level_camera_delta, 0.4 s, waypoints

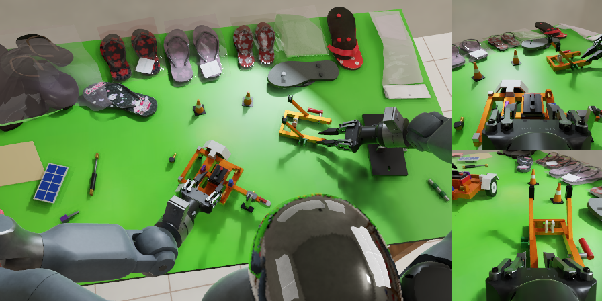R 276 1170 616, -79 57 23, 28 0 96, 28. L -32 1111 464, 40 50 77, 88 2 -47, 50. Camera 1206, 0 90 44, 100 0 0

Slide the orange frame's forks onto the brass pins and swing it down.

R479517506500500500497 L495486487500500500500
